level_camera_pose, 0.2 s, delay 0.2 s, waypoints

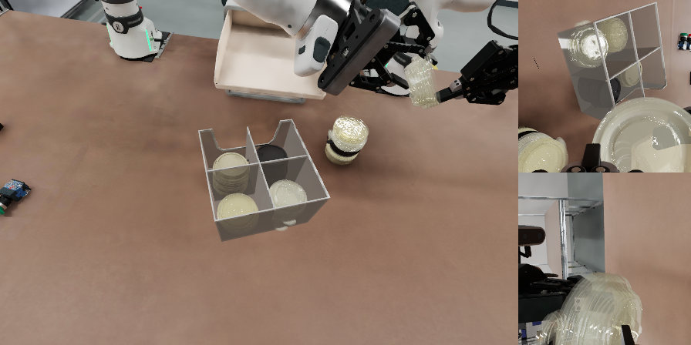R 292 220 391, 94 34 -7, -34 94 3, 49. L 366 257 384, -74 67 5, -67 -74 5, 2. Camera 567, 7 81 58, 100 -9 0
R573555348594534493466594503049 L592564346426567505433426505002

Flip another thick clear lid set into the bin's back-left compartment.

R573554349594535493466594503009 L592564346426567505433426505024
